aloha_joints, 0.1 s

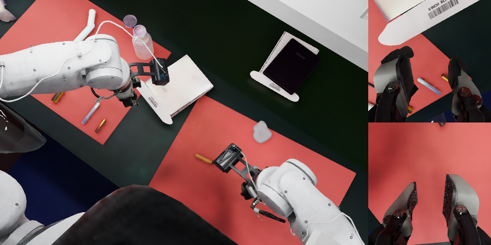R joints -10 -48 -6 -107 -22 -10 69, 346 -99 97, 3 18 -98, 99 -17 -1, 30. L joints 39 -24 -27 -108 22 -5 -70, 360 303 107, 10 -9 -99, -69 -72 0, 38. Camera 188 5 1029, 20 14 -97, 57 -82 0
[0.681, -0.414, -0.466, -1.888, 0.391, -0.095, -1.221, 0.31, -0.176, -0.838, -0.107, -1.872, -0.382, -0.179, 1.196, 0.25]

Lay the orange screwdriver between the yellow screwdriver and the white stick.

[0.651, -0.557, -0.426, -1.928, 0.466, -0.092, -1.281, 0.32, -0.178, -0.704, -0.100, -1.927, -0.382, -0.152, 1.167, 0.26]
